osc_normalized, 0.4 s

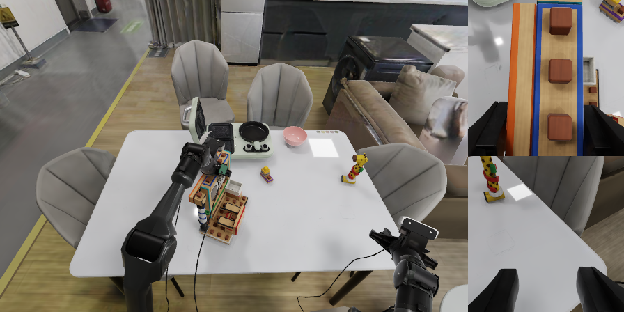R 202 -431 227, 66 -49 -57, -58 -81 2, 43. L 459 121 233, 44 -18 -88, -40 -92 -2, 47. Camera -74 79 875, 69 -4 -73, -3 -100 2

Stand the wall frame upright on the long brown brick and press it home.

[0.000, 0.000, 0.000, 0.000, 0.004, 0.001, -0.03, -0.006, 0.000, -0.037, 0.000, 0.000, 0.000, 0.20]
